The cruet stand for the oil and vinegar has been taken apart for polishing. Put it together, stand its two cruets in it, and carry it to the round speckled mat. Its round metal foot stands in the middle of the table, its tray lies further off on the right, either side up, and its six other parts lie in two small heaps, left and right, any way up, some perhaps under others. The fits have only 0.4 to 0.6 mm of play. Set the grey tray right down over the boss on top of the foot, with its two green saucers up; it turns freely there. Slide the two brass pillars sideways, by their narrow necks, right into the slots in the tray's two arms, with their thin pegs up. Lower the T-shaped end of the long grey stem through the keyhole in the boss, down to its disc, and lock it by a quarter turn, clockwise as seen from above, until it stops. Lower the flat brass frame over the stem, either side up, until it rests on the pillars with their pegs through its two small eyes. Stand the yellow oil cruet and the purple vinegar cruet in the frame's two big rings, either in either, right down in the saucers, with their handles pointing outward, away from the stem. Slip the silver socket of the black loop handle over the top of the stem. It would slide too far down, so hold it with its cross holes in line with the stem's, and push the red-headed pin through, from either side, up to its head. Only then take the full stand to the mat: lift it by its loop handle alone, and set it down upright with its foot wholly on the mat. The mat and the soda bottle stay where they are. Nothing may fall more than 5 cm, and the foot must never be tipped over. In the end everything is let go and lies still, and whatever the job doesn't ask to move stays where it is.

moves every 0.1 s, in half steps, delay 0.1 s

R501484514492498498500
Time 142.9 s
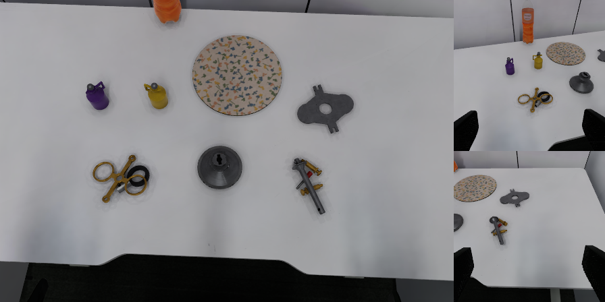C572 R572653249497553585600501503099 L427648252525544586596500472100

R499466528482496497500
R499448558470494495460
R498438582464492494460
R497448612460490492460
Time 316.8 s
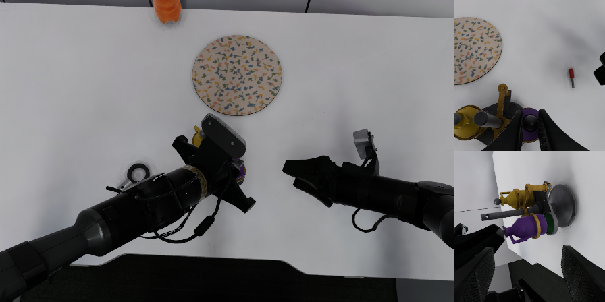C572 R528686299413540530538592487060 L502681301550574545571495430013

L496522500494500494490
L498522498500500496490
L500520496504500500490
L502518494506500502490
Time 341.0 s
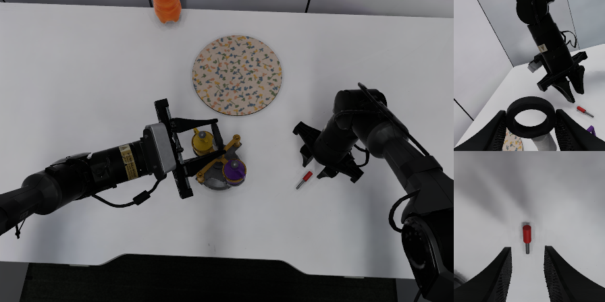C572 R546708305484598485575502434028 L494671310594517531522539411045

hold
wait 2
R498524500498500502500
R498548498496500502500
R498558496
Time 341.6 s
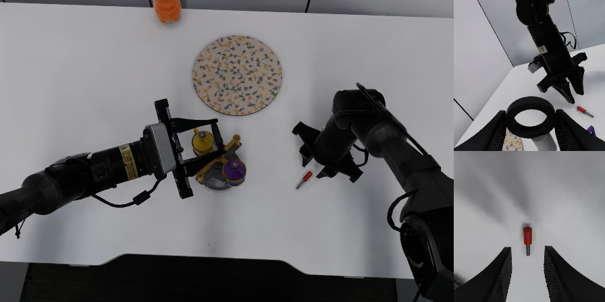C572 R546710305484598485575502434028 L494671310594517531522539411045

R498556494496500504500
R498542490
R497532488
R497520488
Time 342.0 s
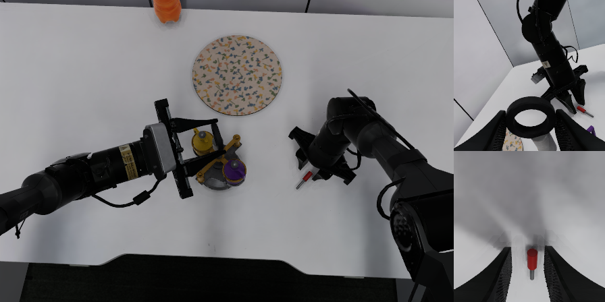C572 R545718306484598485575502434028 L494671310594517531522539411045

R498512490
R498506490496500502472
R498504490496500502472
R500504490496500502488
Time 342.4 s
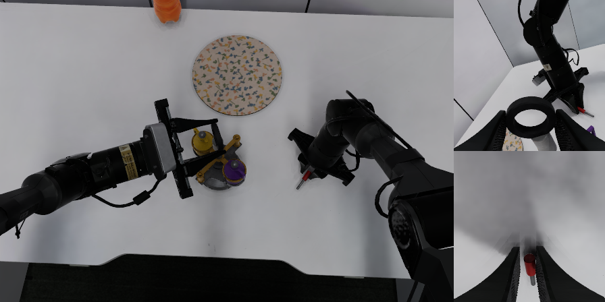C572 R545720306484597485575502434011 L494671310594517531522539411045

R500504490496500502492
R500504490496500502492
R500504490498500502492
R500486490
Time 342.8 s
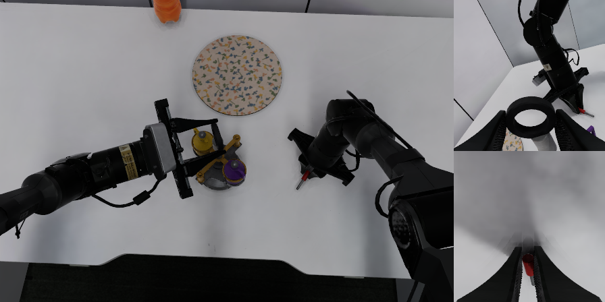C572 R545720306483597485575503434009 L494671310594517531522539411045

R502468490
R502448492
R502430498
R500444504
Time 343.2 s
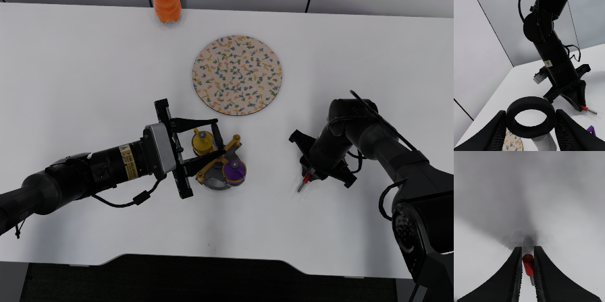C572 R545716304482597482576502435009 L494671310594517531522539411045

R500462510
R503476512
R503480512
R503482512
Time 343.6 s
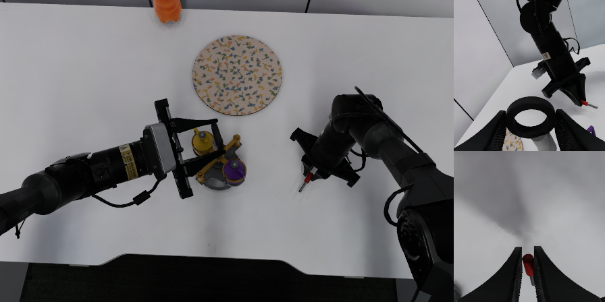C572 R545713303482597481576502435009 L494671310594517531522539411045

R500484510
R502490506
R502496504
hold
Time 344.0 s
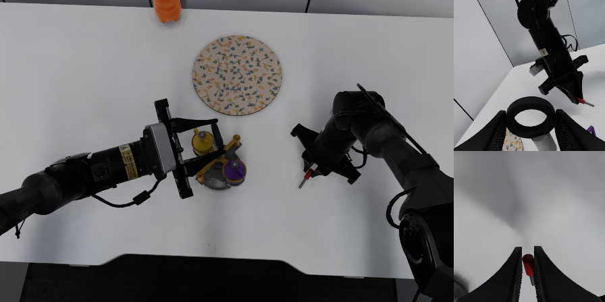C572 R545710305482597483575503434009 L494671310594517531522539411045

hold
hold
hold
R478488509508510504492
R457476516516520509492
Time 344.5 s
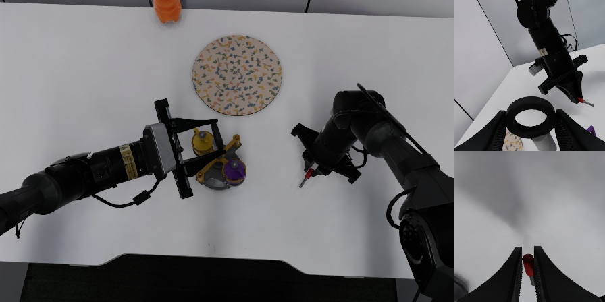C572 R545710305482597484575503434009 L494671310594517531522539411045

R427452529529534521492
R403438532537544528492
R395426531540552536492
R395416529538556542492
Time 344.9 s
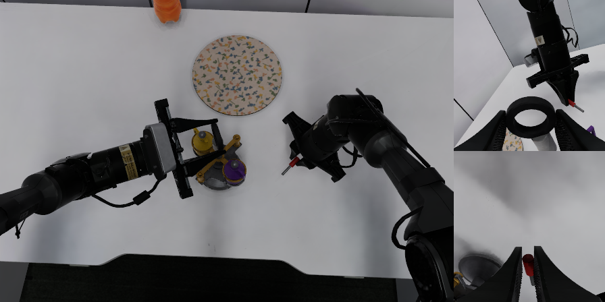C572 R535702309472596503561521424009 L494671310594517531522539411045

R411416524534554543492
R423416519528550543492
R442430513522542537492
R456442508517534531492
